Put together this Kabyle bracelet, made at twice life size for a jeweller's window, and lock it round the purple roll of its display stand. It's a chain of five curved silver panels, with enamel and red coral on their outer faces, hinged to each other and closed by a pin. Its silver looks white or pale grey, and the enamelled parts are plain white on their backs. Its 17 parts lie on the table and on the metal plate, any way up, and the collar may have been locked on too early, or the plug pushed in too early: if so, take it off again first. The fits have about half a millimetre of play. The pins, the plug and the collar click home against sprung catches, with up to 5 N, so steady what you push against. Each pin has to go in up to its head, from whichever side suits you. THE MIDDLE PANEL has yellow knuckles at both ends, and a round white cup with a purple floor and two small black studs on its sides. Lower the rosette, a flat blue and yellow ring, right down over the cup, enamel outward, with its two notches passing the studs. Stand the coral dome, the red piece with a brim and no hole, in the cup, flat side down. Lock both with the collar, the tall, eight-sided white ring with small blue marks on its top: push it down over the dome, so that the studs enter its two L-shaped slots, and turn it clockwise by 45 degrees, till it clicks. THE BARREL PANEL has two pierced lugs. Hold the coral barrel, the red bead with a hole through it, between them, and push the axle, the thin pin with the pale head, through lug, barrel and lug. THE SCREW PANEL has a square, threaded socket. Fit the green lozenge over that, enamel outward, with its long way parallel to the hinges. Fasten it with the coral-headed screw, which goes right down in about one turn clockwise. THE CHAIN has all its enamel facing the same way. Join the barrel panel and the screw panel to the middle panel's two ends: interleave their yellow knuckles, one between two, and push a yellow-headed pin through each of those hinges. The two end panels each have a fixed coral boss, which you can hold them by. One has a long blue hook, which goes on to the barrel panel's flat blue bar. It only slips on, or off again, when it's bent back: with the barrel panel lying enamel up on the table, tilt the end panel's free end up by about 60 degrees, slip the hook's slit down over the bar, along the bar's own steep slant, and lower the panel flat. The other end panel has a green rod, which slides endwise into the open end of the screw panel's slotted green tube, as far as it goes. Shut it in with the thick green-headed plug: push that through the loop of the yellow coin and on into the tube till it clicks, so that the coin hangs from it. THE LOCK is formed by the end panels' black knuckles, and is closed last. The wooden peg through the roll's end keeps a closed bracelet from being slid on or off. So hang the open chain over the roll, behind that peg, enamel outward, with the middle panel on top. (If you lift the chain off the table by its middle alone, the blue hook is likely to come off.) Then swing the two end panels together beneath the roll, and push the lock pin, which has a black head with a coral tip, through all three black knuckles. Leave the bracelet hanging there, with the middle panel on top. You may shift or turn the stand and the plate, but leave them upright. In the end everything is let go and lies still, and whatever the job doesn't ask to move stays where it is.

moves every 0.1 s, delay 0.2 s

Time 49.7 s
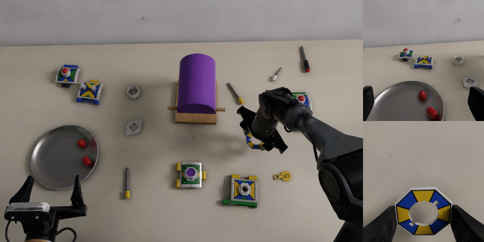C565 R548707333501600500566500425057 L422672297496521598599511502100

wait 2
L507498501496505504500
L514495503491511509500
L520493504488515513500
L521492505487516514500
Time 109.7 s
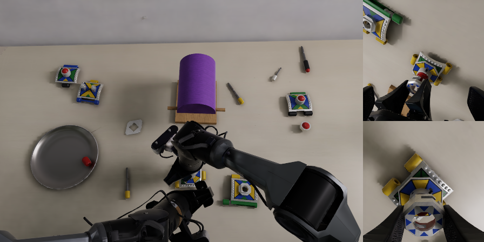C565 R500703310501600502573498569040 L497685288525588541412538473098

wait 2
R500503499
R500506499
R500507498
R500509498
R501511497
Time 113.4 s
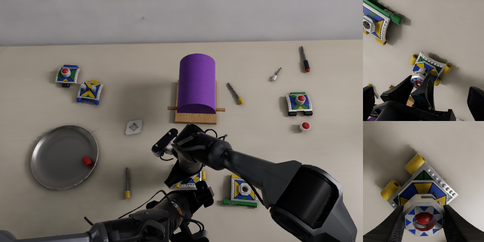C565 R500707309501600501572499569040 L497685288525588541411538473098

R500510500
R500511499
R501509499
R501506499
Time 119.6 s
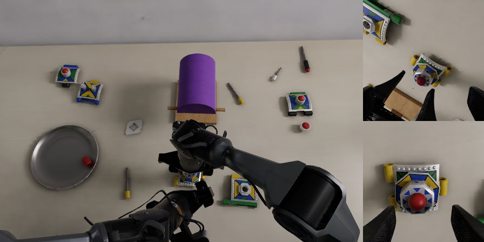C565 R501702309503600499599497488059 L497685288525588541411538473098

R496491502
R498496501
hold
hold
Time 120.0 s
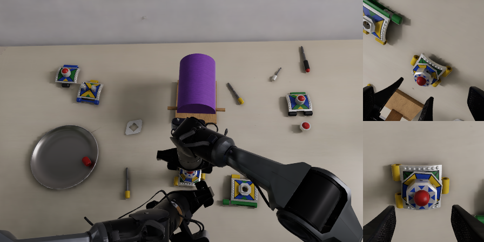C565 R500698310501600501599499488059 L497685288525588541411538473098

hold
L490479502501500498465
L481458504502501497465
L471442503502503495478
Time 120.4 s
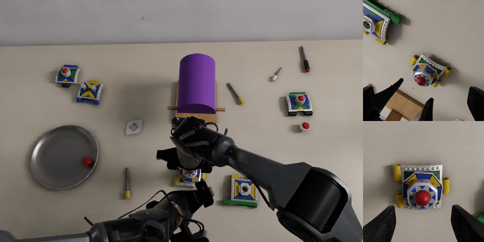C565 R500698310501600501599499488059 L496684288525588541412538473085

L466437500502505494500
L461440494502507494500
L459443489502508494500
L460443493503504492500
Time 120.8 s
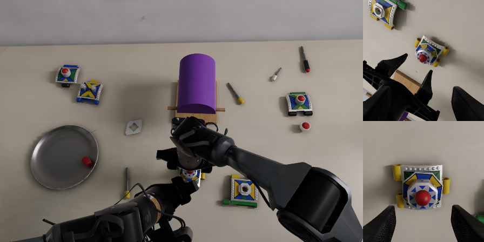C565 R500698310501600501599499488059 L486666288531586542412542478064

L462443498504500491500
L477451513505491490500
L490460526505485490500
L499469535505480489500
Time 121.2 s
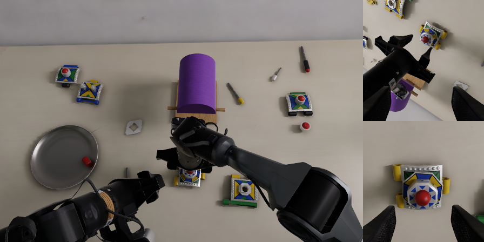C565 R500698310501600501599499488059 L475648288538581544416551480064

L503473540505478490500
L503482532504484493500
L504482533505485492500
L504481537505483491500
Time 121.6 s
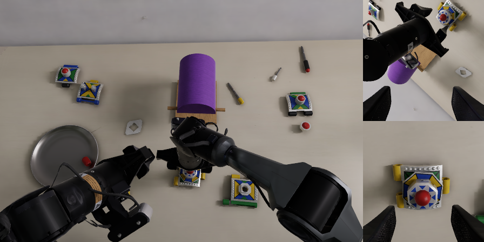C565 R500698310501600501599499488059 L475639297536576555428560465064

L504482531505486492500
L503481533506485491500
L502479537506484490500
L502482531506487491500
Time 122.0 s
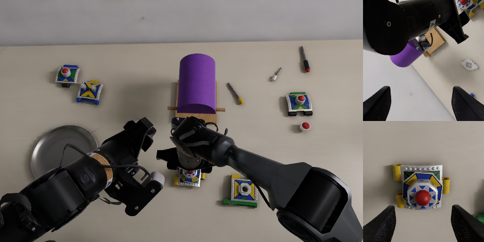C565 R500698310501600501599499488059 L476635306531572562438565456064

L501481534506486491500
L500479538507484490500
L501482532506487491500
L500484536505487489500
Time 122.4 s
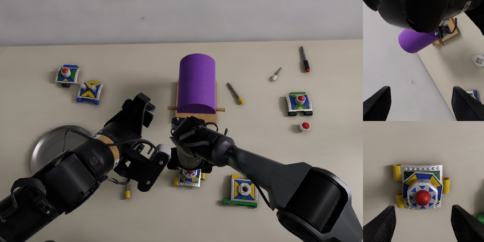C565 R500698310501600501599499488059 L477631317527566570452572450064

L501485540505486488500
L501487536504488489500
L504492538502489488500
L506496540500490486500
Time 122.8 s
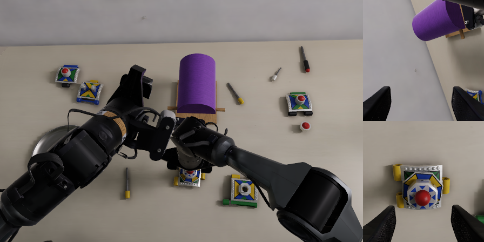C565 R500698310501600501599499488059 L477627328522562576468578446064

L507498538499491486500
L507502539497492485500
L506505540497492483500
L505505539497493484500
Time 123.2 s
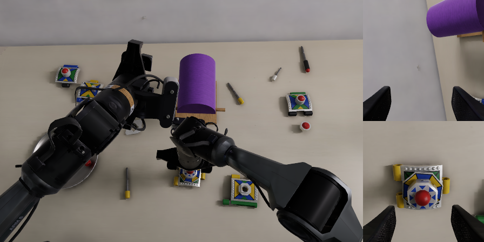C565 R500698310501600501599499488059 L478628340520561577483579441064

L502505540498493483500
L499504541498492483500
L498503540499492484500
L494504540499491484500
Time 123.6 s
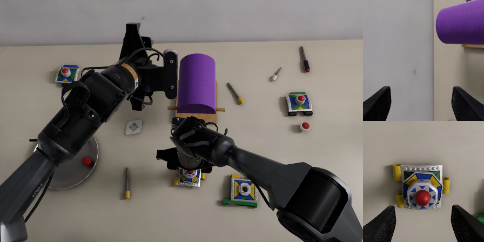C565 R500698310501600501599499488059 L479632352523562575501577436064

L490504541500491484500
L487503540500491484500
L484506538499490484500
L481509536498489485500
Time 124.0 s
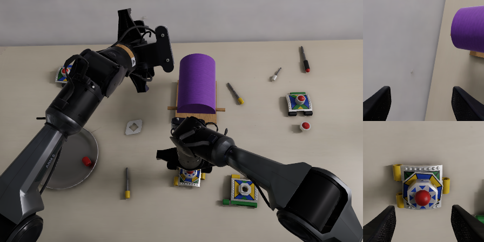C565 R500698310501600501599499488059 L476637365524561575518573434064

L481510531498489487500
L478514527496488488500
L476518524494487489500
L478516520494488490500
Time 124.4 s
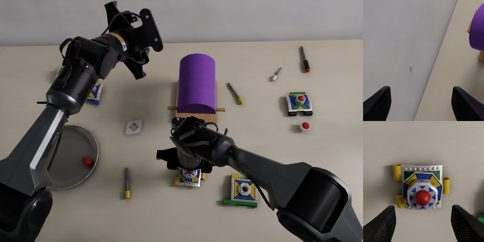C565 R500698310501600501599499488059 L470643375523563574535566434064

L476519516492487491500
L474523512490487492500
L476520509491488493500
L474523507491487493500
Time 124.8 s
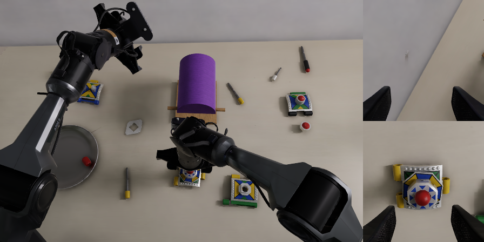C565 R500698310501600501599499488059 L463650380518568571549556433064

L473525507490486492500
L477520506492488493500
L474522505491487493500
L472524504490486493500
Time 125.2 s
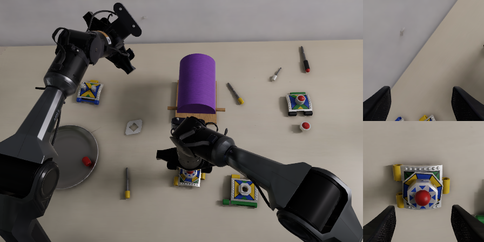C565 R500698310501600501599499488059 L454660382513576564561545435064

L477520503492488493500
L475522502491487493500
L473524502491486493500
L477519501493487494500
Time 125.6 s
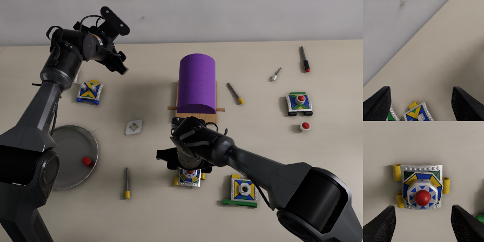C565 R500698310501600501599499488059 L447668383509582557572534439064

L475521500492486494500
L473523499491485493500
L478519499492488494500
L475521497491486493500
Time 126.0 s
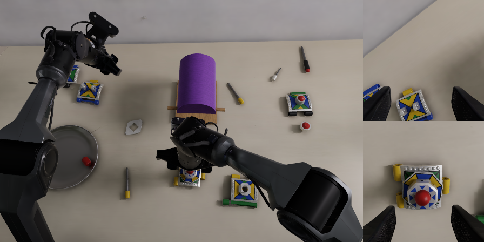C565 R500698310501600501599499488059 L439676383506587549582524447064

L473523496491485493500
L479517497493487494500
L478518496493487495500
L479517496493487495500
